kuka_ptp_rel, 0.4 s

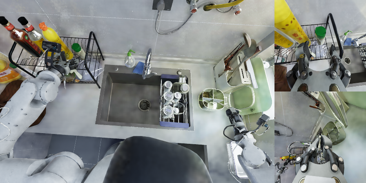R joints -48 9 25 -110 57 -13 -8, 477 -415 182, 93 23 -30, -15 -51 -85, 3. L joints 134 -18 -151 -124 9 24 -39, 461 463 325, 88 11 -46, 12 -99 0, 64. Camera 185 38 931, 31 9 -95, 28 -96 0

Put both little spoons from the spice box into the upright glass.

R: PTP_REL {A1 0.59, A2 1.04, A3 0.52, A4 -0.80, A5 0.84, A6 0.67, A7 0.61}
R: GRIP(0.0)
L: PTP_REL {A1 -0.06, A2 -0.67, A3 -0.73, A4 -0.63, A5 0.19, A6 -0.09, A7 -0.88}
L: GRIP(65.1)
